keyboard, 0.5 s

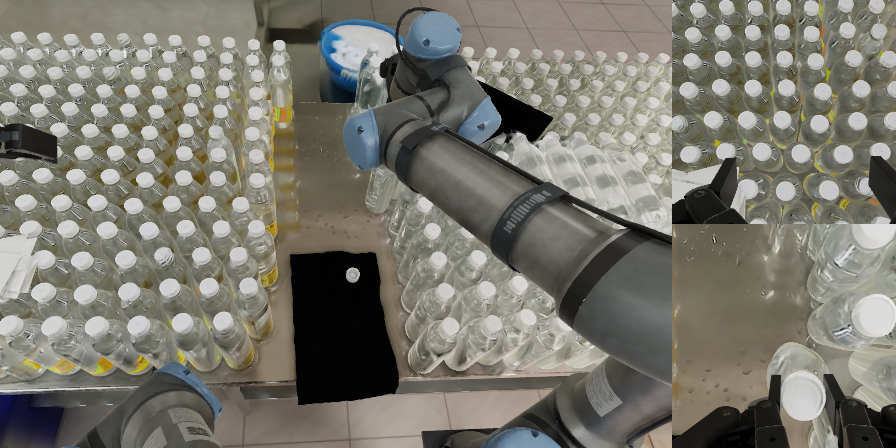R 159 634 614, -1 97 23, 100 0 6, 30. L -382 421 360, -4 86 51, 100 1 6, 87. Camera 864, 6 84 54, 100 -7 0

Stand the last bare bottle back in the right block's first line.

R> d17 f4 w1 x30
